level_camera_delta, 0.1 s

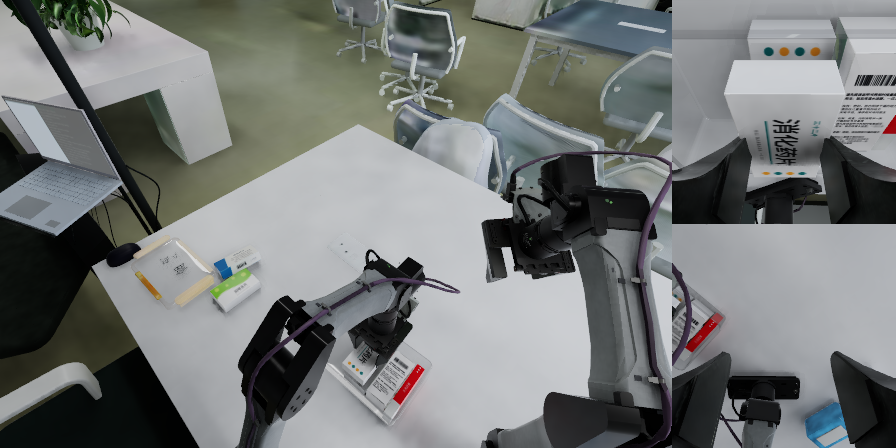R 325 528 382, -3 90 44, 100 0 7, 83. L 68 759 332, 1 100 2, 75 0 -66, 53. Camera 837, -1 72 70, 100 1 0

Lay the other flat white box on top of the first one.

R500500500500500500501 L503519500498500502494
